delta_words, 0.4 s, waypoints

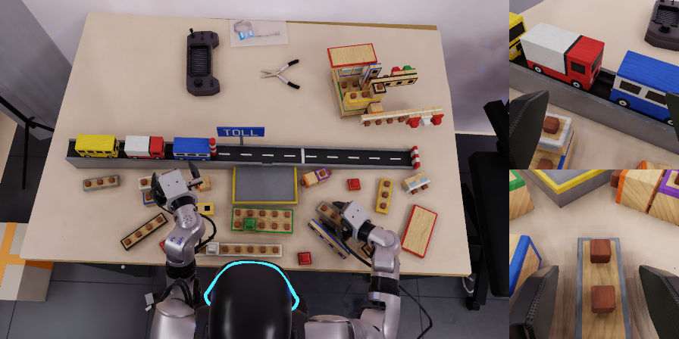R 198 965 231, -67 50 55, 64 1 77, 56. L -201 853 311, -36 31 88, 92 -1 39, 82. Camera 985, 0 94 34, 100 0 0

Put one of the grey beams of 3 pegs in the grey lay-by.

R down 2 cw 1 close 42 L left 1 up 1
